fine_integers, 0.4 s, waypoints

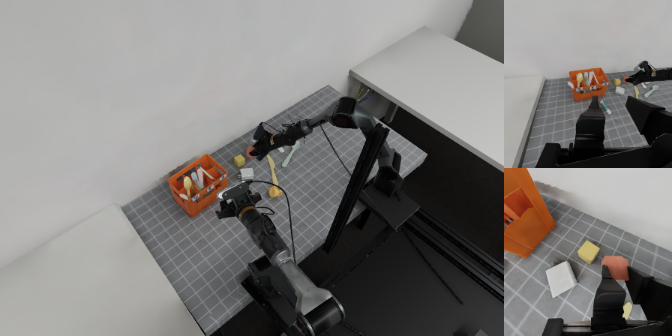R 467 -34 56, 59 35 -73, 51 -86 1, 28. L 221 259 281, 86 -18 -47, -21 -98 1, 49. Camera -286 585 1197, 47 -39 -79, -63 -78 0
46677,-3380,5550,-26514,-7377,-10575,2791,22071,25889,28119,25912,-2627,15455,4872

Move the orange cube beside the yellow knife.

47735,-3980,2950,-26458,-7138,-10780,0,22071,25889,28119,25926,-2703,15303,4906
